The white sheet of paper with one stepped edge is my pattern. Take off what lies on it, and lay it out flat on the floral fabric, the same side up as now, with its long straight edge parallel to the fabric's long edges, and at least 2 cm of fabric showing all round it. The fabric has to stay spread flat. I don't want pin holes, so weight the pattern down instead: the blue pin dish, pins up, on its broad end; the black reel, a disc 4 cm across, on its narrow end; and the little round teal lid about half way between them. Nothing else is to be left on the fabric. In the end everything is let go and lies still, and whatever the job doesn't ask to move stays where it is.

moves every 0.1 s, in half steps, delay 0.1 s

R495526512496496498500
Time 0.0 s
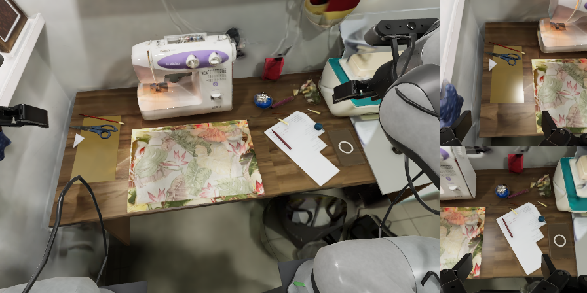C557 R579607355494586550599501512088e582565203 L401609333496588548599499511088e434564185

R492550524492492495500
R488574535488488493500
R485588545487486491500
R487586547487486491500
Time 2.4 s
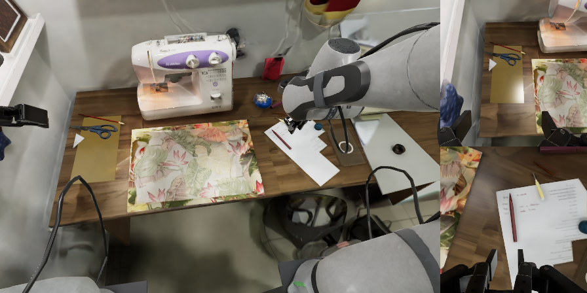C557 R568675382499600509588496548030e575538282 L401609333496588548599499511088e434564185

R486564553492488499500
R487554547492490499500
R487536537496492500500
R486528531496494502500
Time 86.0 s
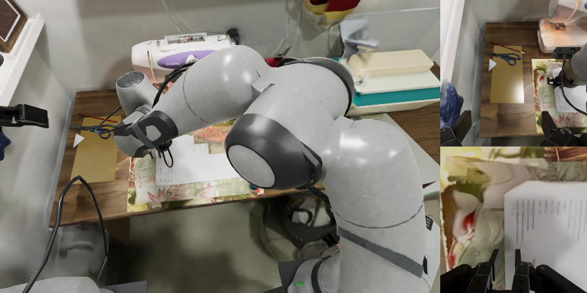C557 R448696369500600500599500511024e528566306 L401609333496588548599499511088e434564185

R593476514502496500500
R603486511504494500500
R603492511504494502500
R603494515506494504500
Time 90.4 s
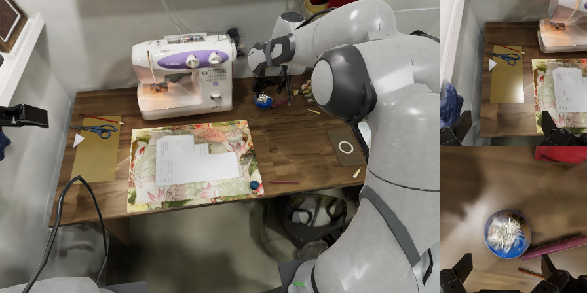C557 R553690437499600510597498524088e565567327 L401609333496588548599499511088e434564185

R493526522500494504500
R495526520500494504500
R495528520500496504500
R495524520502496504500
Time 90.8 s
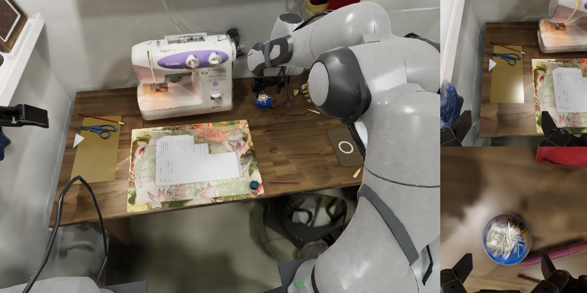C557 R553693439499600509597498525088e565569329 L401609333496588548599499511088e434564185

R495518518502496504500
R493512516502496504500
R493508514502496504500
R493508514502496504500
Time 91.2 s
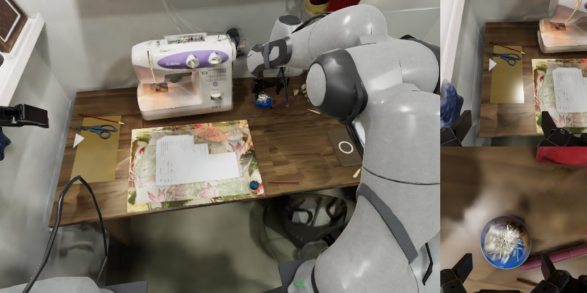C557 R553694439499600509597498525088e565571330 L401609333496588548599499511088e434564185

R493508512502496504500
R495508510
R497506508
R500504506
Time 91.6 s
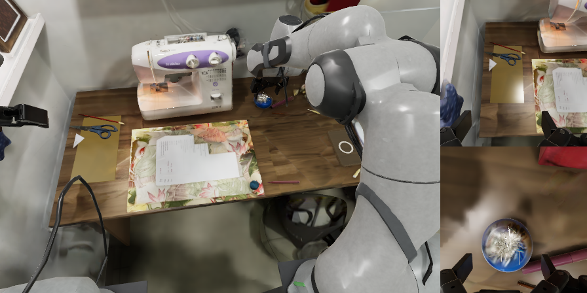C557 R553695440498600509597500526088e565571331 L401609333496588548599499511088e434564185

R500502504
hold
hold
hold
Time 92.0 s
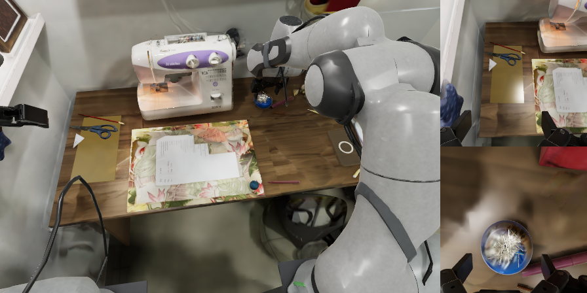C557 R552695441497600509596500527088e565572331 L401609333496588548599499511088e434564185

R498512502
R496526504
R496538506
R496542506
R497538508
R499530508
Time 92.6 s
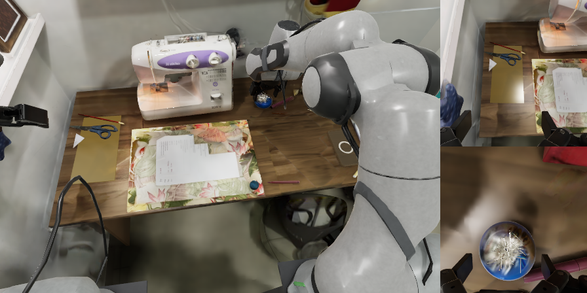C557 R552700441497600509596500527088e565574332 L401609333496588548599499511088e434564185

R499522508
R499518508
R499518508
R499520508
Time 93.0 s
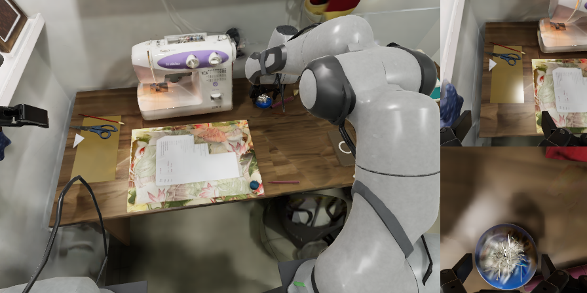C557 R552704441497600509596500527088e564577334 L401609333496588548599499511088e434564185

R500516506
R500512506
R500506504
R498502504
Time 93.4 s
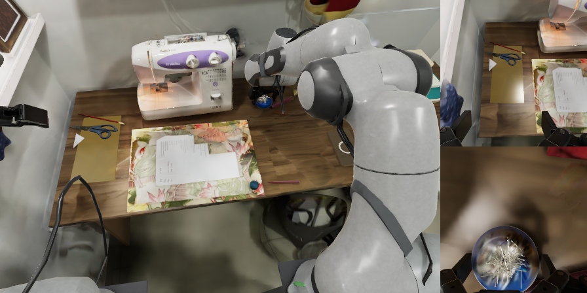C557 R552706442497600509596500527088e564578335 L401609333496588548599499511088e434564185

hold
hold
hold
hold
hold
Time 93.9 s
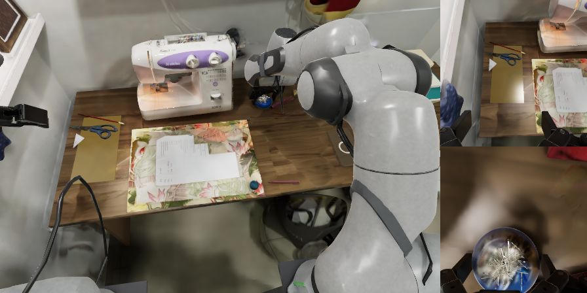C557 R552706442497599510596500527088e564578335 L401609333496588548599499511088e434564185

hold
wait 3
R500500500500500500460
R500500500500500500460
R500500500500500500460
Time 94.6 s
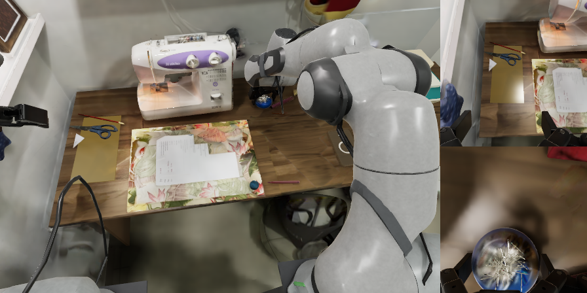C557 R552706442497599510596500527079e564578335 L401609333496588548599499511088e434564185

R502496498500500500460
R502496498500500500460
R502496498500500500460
R502496498
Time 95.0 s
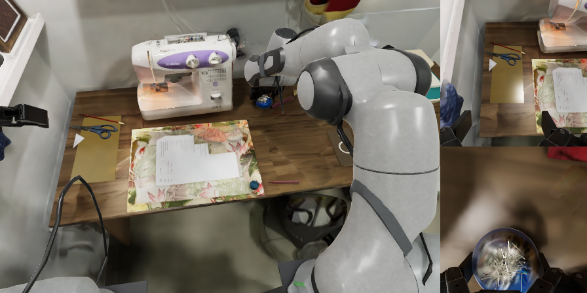C557 R552706442497599510596500527079e564578335 L401609333496588548599499511088e434564185

R502496498
R502496498
R500496498
R498474494
R499450490
R499430460
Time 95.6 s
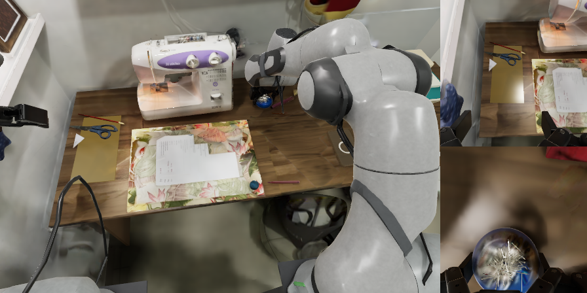C557 R552705442497599510596500527079e564577334 L401609333496588548599499511088e434564185

R499414426
R499430392
R499450372
R499470368
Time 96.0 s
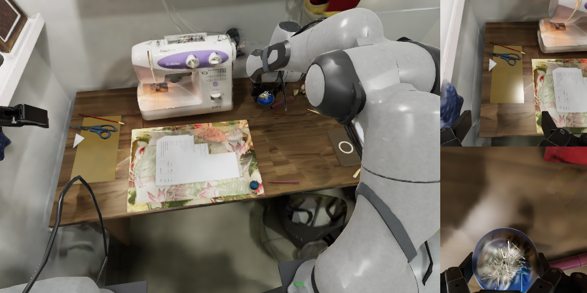C557 R551697438496599511596501527079e565570330 L401609333496588548599499511088e434564185

R497482367
R495486367
R495484373
R482482379
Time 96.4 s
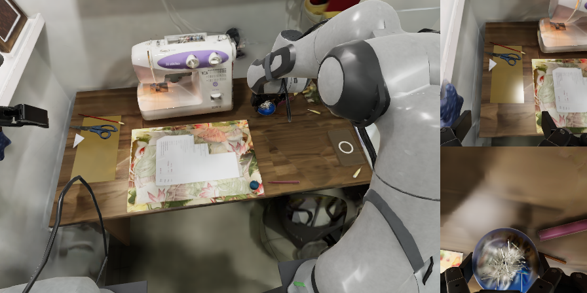C557 R550696420496599510596501528079e565560321 L401609333496588548599499511088e434564185

R470480384
R463480391
R451480398
R442482406
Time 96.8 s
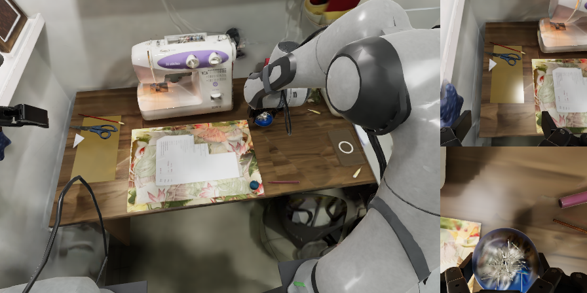C557 R546696408496599509596501528079e564555315 L401609333496588548599499511088e434564185

R442482414
R435484421
R431484429
R432486437
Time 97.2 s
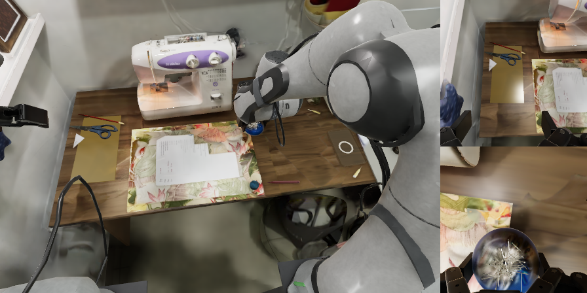C557 R534696396496600509596501527079e560551309 L401609333496588548599499511088e434564185

R428486443
R425488447
R425488453
R423488457
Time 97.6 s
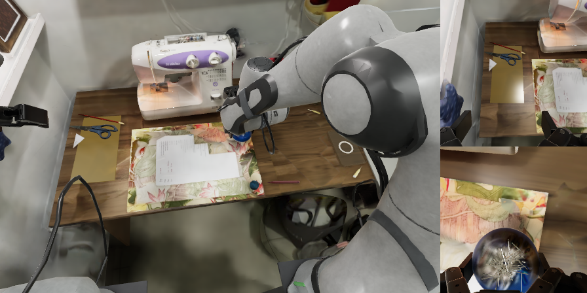C557 R523696390496600509596501527079e557550306 L401609333496588548599499511088e434564185

R421488459
R424490463
R420490467
R418490470
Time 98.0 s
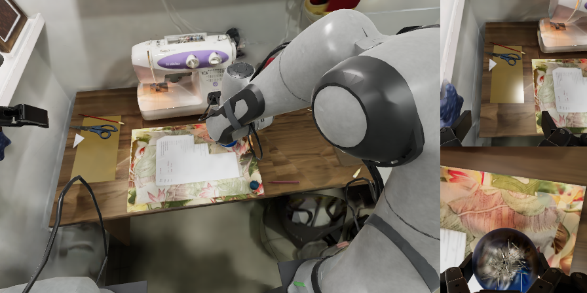C557 R508696383496600509596501528079e552550304 L401609333496588548599499511088e434564185

R418492474
R415494476
R413500476
R417504478
